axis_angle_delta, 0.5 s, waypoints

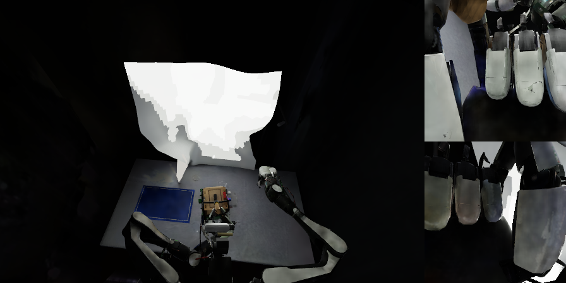R 483 -278 189, 20 60 -77, -94 33 1, 0, tips 44 85 65, 46 59 70, 26 76 6, 41 75 -7, 54 72 -21. L 306 -24 250, 88 7 -46, 11 -99 6, 18, tips 44 -93 68, 44 -48 68, 25 -71 7, 30 -78 -18, 50 -69 -22. Camera -42 23 1209, 64 -3 -77, -3 -100 1

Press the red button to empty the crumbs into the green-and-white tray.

right position: 0.7 -1.9 0.4; rotation: 0.10 -0.35 -0.93 2.8; thumb: 0.0 0.0 0.0
left position: 0.2 0.2 0.0; rotation: 0.41 0.09 0.91 0.5; gripper: 0.0; thumb: -0.1 0.0 0.0; ring: 0.0 0.0 0.0; little: 0.0 0.0 0.0
